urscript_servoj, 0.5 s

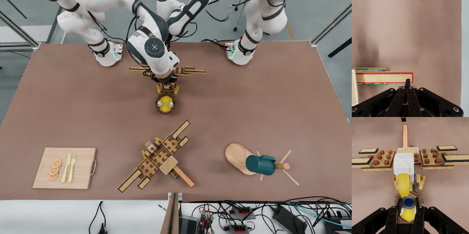R joints 30 19 21 -103 5 114 -128, 353 -42 223, -24 2 -97, 6 100 1, 35. L joints -57 24 -34 -122 22 140 -13, -6 -43 106, 0 0 -100, -100 6 0, 0. Camera 827 28 939, -34 -2 -94, 0 100 -2
servoj([0.5309, 0.3337, 0.3627, -1.7919, 0.0951, 1.9829, -2.2410]) # right
rq_move(154) # right
servoj([-0.9999, 0.4158, -0.6002, -2.1284, 0.3810, 2.4348, -0.2207]) # left
rq_move(255) # left

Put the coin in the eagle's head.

servoj([0.5325, 0.2946, 0.3598, -1.8400, 0.0971, 2.0022, -2.2317]) # right
rq_move(255) # right
